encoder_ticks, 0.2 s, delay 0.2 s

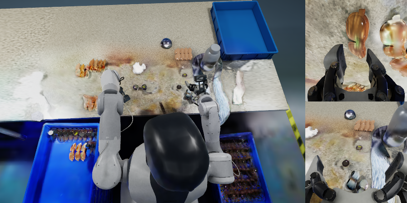R joints -81 -71 89 -119 -70 2 52, 555 -240 207, 96 15 -24, 15 -99 -3, 126. L joints -16 -91 101 -56 60 -15 50, 535 294 50, 0 0 -100, -57 82 0, 41. Camera -42 47 1202, 41 0 -91, -4 -100 -1
1124,1235,3064,698,1257,2076,2640,126,1862,1007,3194,1408,2733,1874,2619,41

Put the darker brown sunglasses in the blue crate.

1124,1235,3064,698,1257,2076,2640,126,1903,1008,3191,1435,2731,1879,2606,42
